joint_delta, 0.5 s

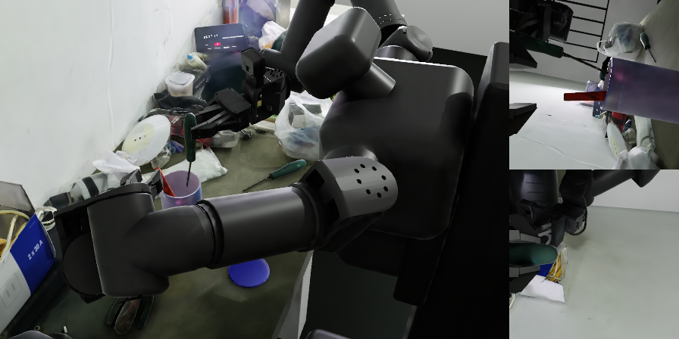R joints 54 -127 -21 -139 -61 -37 -30, 357 -15 330, 53 85 -3, 84 -53 11, 25. L joints -122 48 -162 -110 -81 40 40, 418 82 254, 10 -99 -11, 97 12 -19, 40. Camera -90 791 996, 28 -71 -65, -93 -36 0

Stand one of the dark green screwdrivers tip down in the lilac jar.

R576481483551537474486475 L500500500500500500500501
